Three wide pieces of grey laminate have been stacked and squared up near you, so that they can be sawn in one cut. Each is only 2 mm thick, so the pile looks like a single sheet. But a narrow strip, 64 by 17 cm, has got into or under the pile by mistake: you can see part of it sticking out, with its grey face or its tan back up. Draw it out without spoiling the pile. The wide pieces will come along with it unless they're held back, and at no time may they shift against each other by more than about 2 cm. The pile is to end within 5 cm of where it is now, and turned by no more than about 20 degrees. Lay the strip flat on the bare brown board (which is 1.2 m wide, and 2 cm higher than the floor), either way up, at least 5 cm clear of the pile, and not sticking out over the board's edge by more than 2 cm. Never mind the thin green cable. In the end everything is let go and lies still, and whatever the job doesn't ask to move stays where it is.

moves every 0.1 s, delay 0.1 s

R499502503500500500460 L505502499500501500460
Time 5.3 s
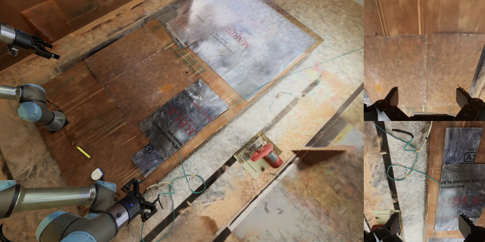C572 R472669230537588531437499577088 L329671406538588528439501579088

R497504505500499500460 L510503499500501500460
R493511512499498501460 L523508497500503499460
R490515517498497501460 L533511495500504499460
R486524526498497502460 L549517492500507499460
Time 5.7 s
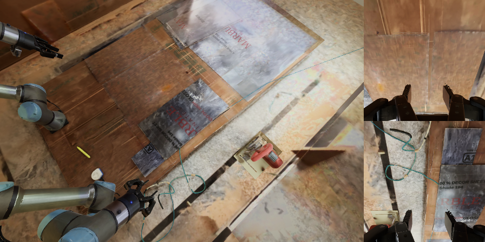C572 R471671233536588531435499576048 L334672405539588527441501581049

R484528530498496502460 L559520491501508499460
R480535537497495503472 L570525490501509499471
R478538540496494502488 L575528489501509499488
R477542542496494503500 L579530488500510499495
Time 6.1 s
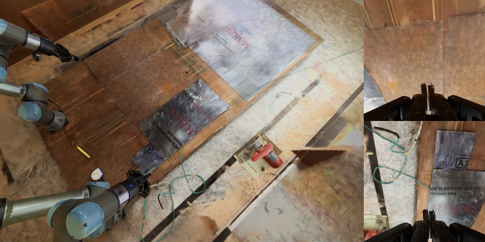C572 R465681244532590530431500573002 L356680402543587524449501586002

R477542540497494502500 L579530487500511498500
R478543540497494503500 L578530488500511498500
R478543539497494502500 L578531488501510498500
R479545539496494503500 L578532488501510498500
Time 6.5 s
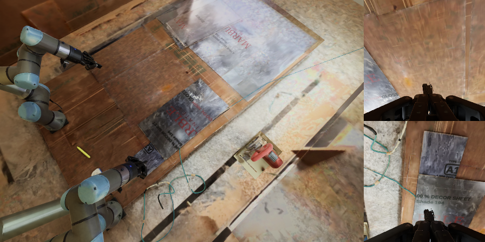C572 R457697259527592529426501567000 L384691397548586518461502592000

R479545538496494503500 L577533487501510498500
R479547537496494503500 L576534488500511499500
R479547536496494503500 L576535488500510499500
R480549534496494502500 L576537489501510498500
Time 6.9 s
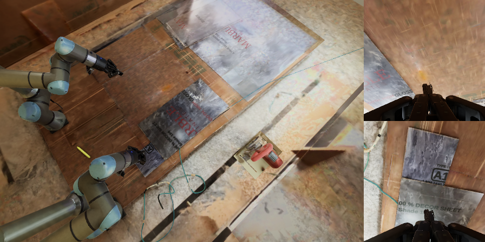C572 R449713273522594526421501562000 L412703393551585512473502596000

R481549533497494502500 L575538488501510498500
R482551531497494502500 L573540488501511498500
R483552531497495503500 L573541488500511499500
R484552528496495503500 L571545489501510498500
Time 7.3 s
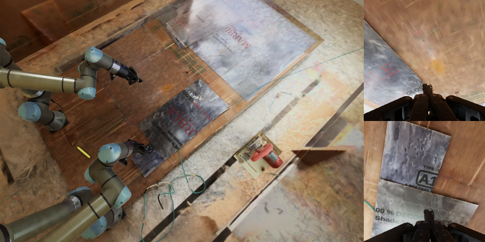C572 R442733287517596524416501555000 L443719388555584505488502599000

R485551525496495503500 L571546489501510498500
R488547520497495502500 L568549489501510498500
R490544517497495502500 L567550489500511499500
R492537513498496502500 L561551490500510499500
